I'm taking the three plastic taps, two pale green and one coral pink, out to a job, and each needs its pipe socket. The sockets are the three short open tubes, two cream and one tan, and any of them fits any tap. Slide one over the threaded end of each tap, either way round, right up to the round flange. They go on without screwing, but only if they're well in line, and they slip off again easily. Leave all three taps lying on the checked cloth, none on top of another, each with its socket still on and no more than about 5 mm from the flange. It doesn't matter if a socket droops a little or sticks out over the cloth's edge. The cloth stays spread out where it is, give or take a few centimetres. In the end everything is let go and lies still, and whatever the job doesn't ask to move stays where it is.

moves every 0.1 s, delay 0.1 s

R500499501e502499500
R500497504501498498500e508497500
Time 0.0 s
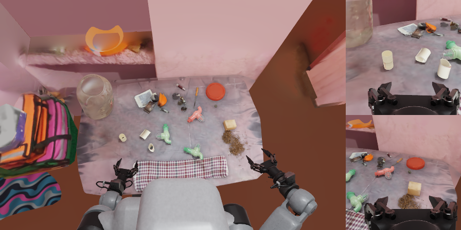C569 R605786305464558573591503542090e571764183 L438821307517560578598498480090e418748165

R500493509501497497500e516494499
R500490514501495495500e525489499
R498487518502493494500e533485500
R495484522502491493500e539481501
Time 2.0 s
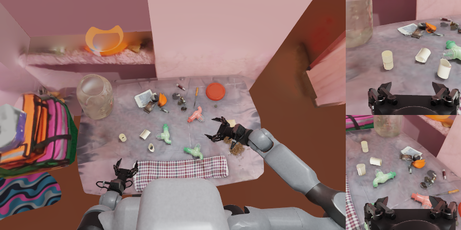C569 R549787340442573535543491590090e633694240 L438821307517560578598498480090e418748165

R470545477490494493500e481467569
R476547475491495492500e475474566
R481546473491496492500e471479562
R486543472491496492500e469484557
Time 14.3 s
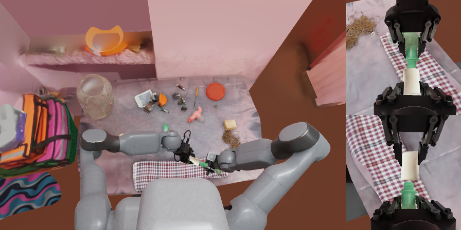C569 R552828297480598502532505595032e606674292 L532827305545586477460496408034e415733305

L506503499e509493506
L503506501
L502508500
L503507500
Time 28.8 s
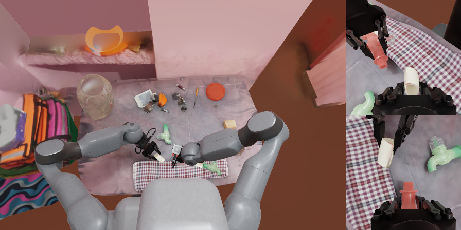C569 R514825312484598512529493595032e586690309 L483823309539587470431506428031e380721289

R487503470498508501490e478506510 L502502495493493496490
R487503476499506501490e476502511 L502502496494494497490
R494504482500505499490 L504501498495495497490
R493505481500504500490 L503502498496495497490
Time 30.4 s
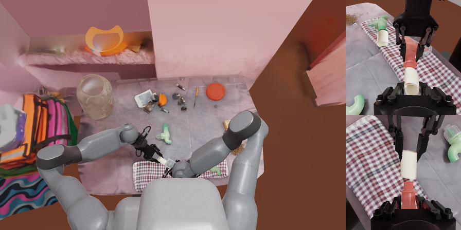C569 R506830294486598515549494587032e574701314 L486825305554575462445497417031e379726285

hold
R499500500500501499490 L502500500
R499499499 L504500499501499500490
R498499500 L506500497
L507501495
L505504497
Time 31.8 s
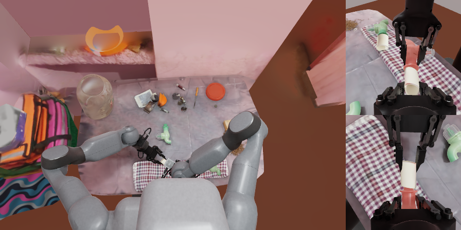C569 R506829294487598515550494586032e574702314 L491829303563565458445499417031e382732285

L500505500490499485490
L500504500490500486490
L502503500491500487490
R501503501 L504503500496499493490e509518494
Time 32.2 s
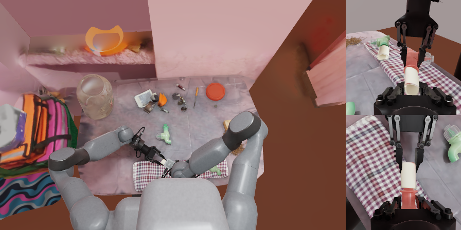C569 R506829293487598515550494586032e574702314 L491829302574546451445500417031e385738283

R501505501 L505504499e504512493
R501507500 L506503497
R500507498 L505505496
R500507499 L506505497
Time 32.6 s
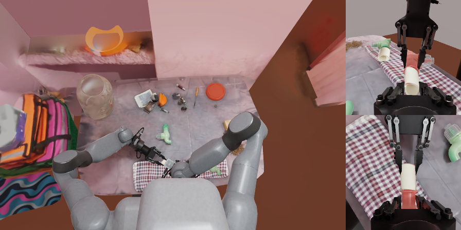C569 R506831294487598515550494587032e574703314 L492831302576543451446500416031e387742282

R499506501 L506504498
R499505501 L504503498
R498505501e501509498 L503503499
R498506501e502509498 L503503499e505509496
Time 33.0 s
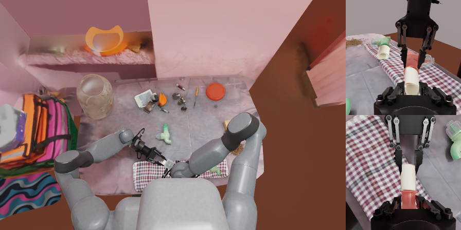C569 R506833293488598515550493587032e573705314 L493834302576543451446500416031e389743282

R499505501 L503502499e504509495
R499502501 L503500500
L504498500
L503498499
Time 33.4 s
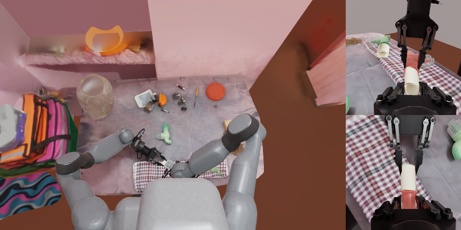C569 R506835293487598515550494587032e574707313 L493835302576543451446500416031e389745280

L503498499
L503498499
L503498499
L503498499
L503498499
L503498499
L502498499
L502499500
L502499500
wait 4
R499500501500500499521 L501499500500500499528
R499500501500500499521 L501499500500500499528
R499499501500500500517 L499501501500500501523
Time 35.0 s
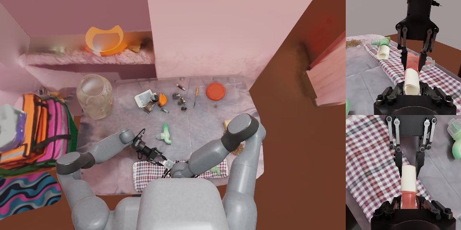C569 R506835294488598514550494586040e574707313 L495834301576541451445501416042e390746280

R502500498500500500505 L492506501500500502507
R502500498 L493505501
R502501498 L495503500
R502501499 L497501500
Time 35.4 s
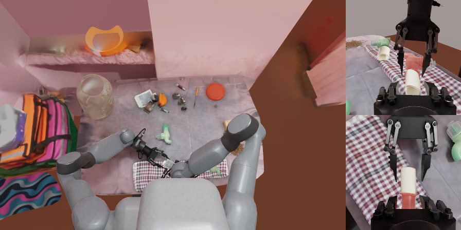C569 R506834294487598515550493586050e574707313 L494834302576542451445501416057e390746281

R501495499 L496493501
R501489499 L494486503
R500480501 L489479508503501503500
R499474502500502501500 L486476510506502506500
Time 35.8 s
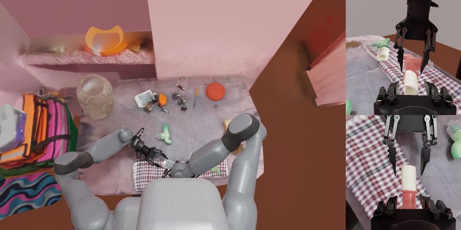C569 R507832293488598514550494586050e575705313 L491831302575543450445500417057e387743280

R497477513501507503500 L481479513510503509500
R496481523502510504500 L477485514512505511500e482479496
R496487528502512505500 L476488514513505512500e484482496
R495491530501512505500 L478489515513505511500
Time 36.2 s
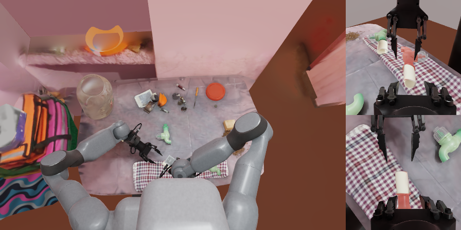C569 R506824297486598516559495581050e579701312 L481825307564561454440503420057e380734280

R496495529501512505500 L479491515514505511500
R496495529502513505500 L479493514514505512500
R497497526501513505500 L479494512513505512500
R496498525501512505500 L479494512513505512500
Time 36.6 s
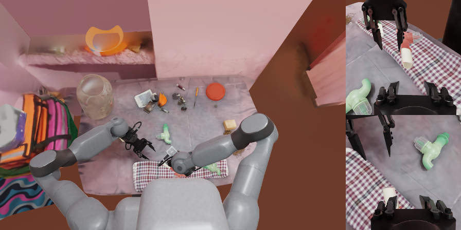C569 R503823307482596520574499568050e584701310 L470823314546582466433507426057e374726279

R496499525501512505500 L478495511513505512500
R496499524501512505500 L479495511512506512500
R496499524501512505500 L479496511512506512500
R496500524501512505500 L480497512513505512500
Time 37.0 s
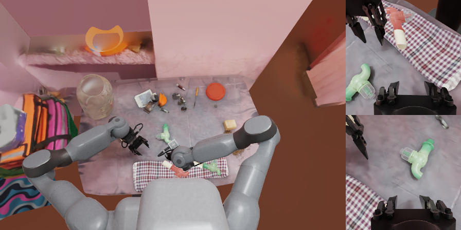C569 R502823314480595524583503556050e586702309 L461822319530593478427507432057e372722278

R496500524501512505500 L479497510513505513500
R496500523500512505500 L479497510513505513500e497498497
R496500524500512505500 L479497511513505512500e497499496
R496500525501512505500 L479497510512505512500
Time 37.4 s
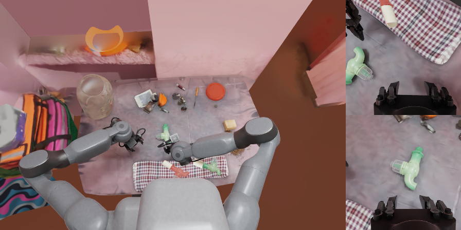C569 R500823323478594528591509541050e587705308 L451821325510599496421505438057e371719278

R496500525501512505500 L478498511512505512500
R496501525501512505500 L477498512512505512500
R496500526501512504500 L475499511512505512500
R496501523501510504500e495504502 L479499510511504511500
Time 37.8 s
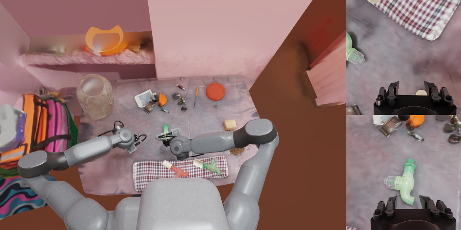C569 R498824333478592533596515523050e587708307 L440820332490598517416500446057e370718277

R495500517501507503500 L486499506507502508500
R497500514500505502500 L489499505505502505500
R496500513500505502500 L489499507505503505500
R497499514501505502500 L489500506504502505500
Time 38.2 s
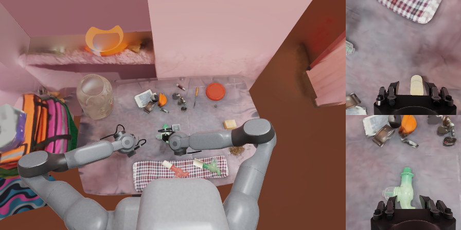C569 R496824338478591535597518516050e586709308 L434819334481595526415497448057e370717277

R497500510501504502500 L492500504504501504500
R497500508501503502500 L495500503503501502500
R497500506 L496500501502501502500
R497499506500502501500 L495500503e501495504
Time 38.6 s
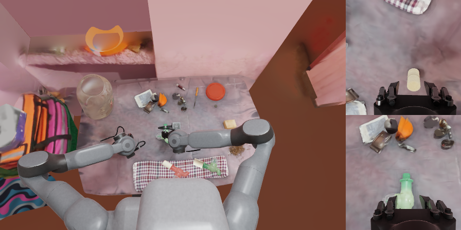C569 R495825341477590537597520511050e585710308 L431819336477592532414495450057e370717277

R498499506 L496500502501501502500e501494504
R498499506501502501500 L496499504502501502500
R498500506 L496500503502500502500
R498500505 L496500502
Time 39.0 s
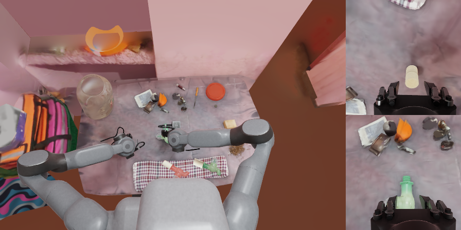C569 R495825343478590537597521509050e585711308 L429819337475591533413494450057e370716278

R498499504
R498499502
R498499501
R498499501
hold
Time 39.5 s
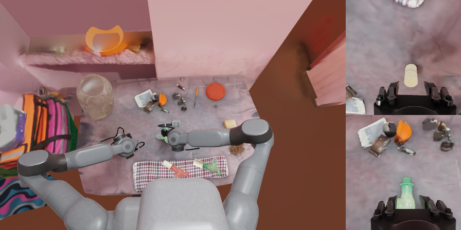C569 R495825343478590538597521508050e585711308 L429819337474590534414494450057e370716278

hold
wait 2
R499506503500501501500 L500507502503501502500
R497513506 L499514504505501503500
R497519509 L498521503503501502500
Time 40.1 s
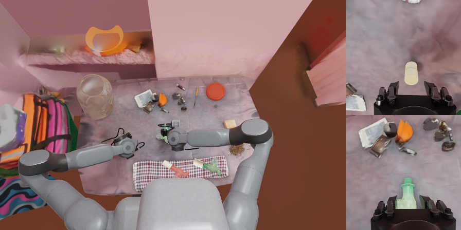C569 R494826344477590538597522508050e584712308 L428820339472589537413494450057e370717278

R496519509 L496520506503500502500
R498518506 L496517506
R499515504 L498515504501500501500
R500512503 L498510504
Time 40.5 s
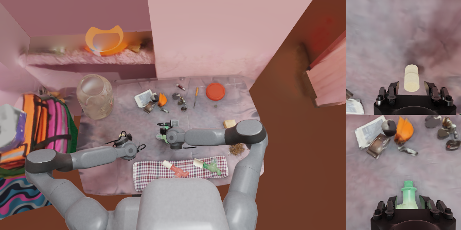C569 R492832348476589538597522507050e581716309 L427828341470586541413494450057e373720280

R500509502 L499509503
R500508502 L499507503
R500507502 L499507502
R500507502 L500506501
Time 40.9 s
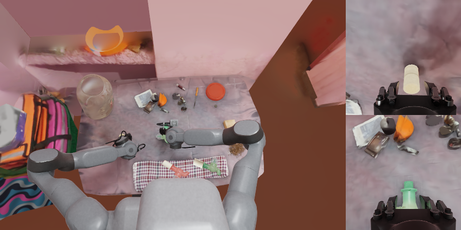C569 R491836349477590538597522507050e579718309 L425831343470586541414494450057e374722281

R500506501 L500506501
R500506501 L500506501
R500506501 L501506501
R501504501 L501504500e500506496
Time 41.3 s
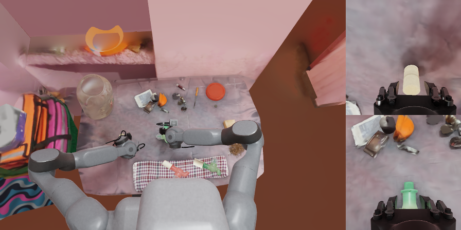C569 R491838350477589538597522507050e578719309 L425832344470586541414494450057e374722281

R501502499 L501503499e499505496
R501501499
hold
hold
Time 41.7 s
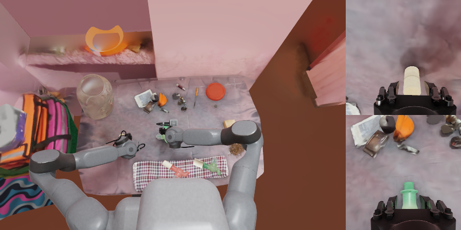C569 R491838350477590538597522507050e577719309 L425833344470586541413494450057e374724280

R501501499
R501501500
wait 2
R501500500499501500460 L500500500501500500460
R500500500499501500460 L500500500501500500460
R500500501500500500460 L501500499500500500460
R499499501500500500468 L501500499500500500466
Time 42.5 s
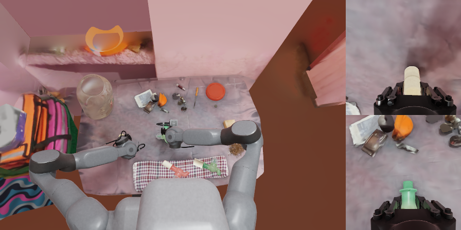C569 R491839350477590538597522507032e577719309 L425833344470586541414494450035e374724280

R500500500500500500468 L501500499500500500466
R500500500500500500468 L501500500500500500466
R500493500 L501493500
R500486500 L501485500500500499490
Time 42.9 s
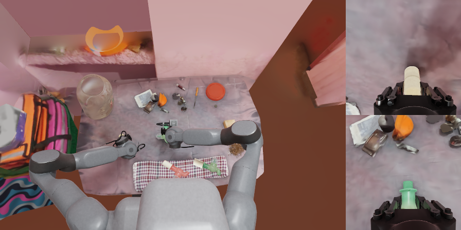C569 R491838350477590537597522507032e578718309 L425833343470586541414494450035e374723280

R496478492500495500490 L504482494497497495490
R494475483500490500490 L507482488493494492490
R493478475501487500490 L511485485492494490490
R494482470501486500490 L512488483492493489490
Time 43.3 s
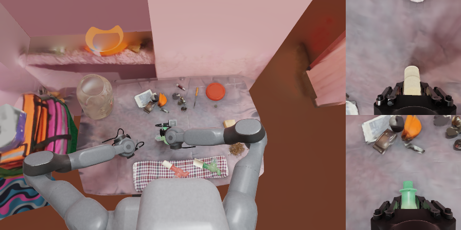C569 R490831345474590535596522516032e580714309 L427828339475591533416496445035e371720277

R496489477500490500490 L509493488495495492490
R495490478500490500490 L509493489495495492490
R493489472500486500490 L512495481491493489490
R492489466500484501490 L512495481490492488490
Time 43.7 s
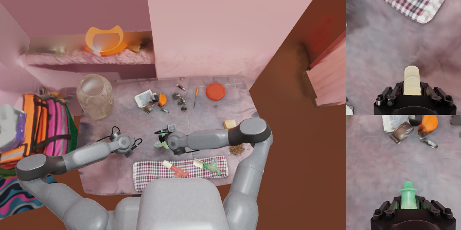C569 R488826335468590530592522532032e583710309 L431825331485597520422501438035e368718274

R493490467500484500490 L512496481491492488490
R493492467500484500490 L512496482491492488490
R491493468500484500490 L512497481490492487490
R493495467500484500490 L511498482491492487490
